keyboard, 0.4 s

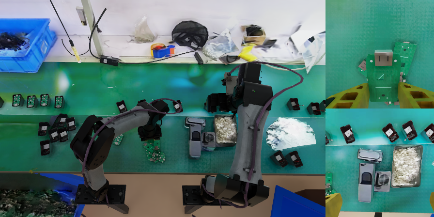R 241 606 407, -2 89 46, 100 2 1, 94. L -50 855 380, 0 100 0, 99 0 10, 30. Camera 918, 1 84 54, 100 -1 0

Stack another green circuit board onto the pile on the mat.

L> a91 r5 w11 i2 e12 j1 x6
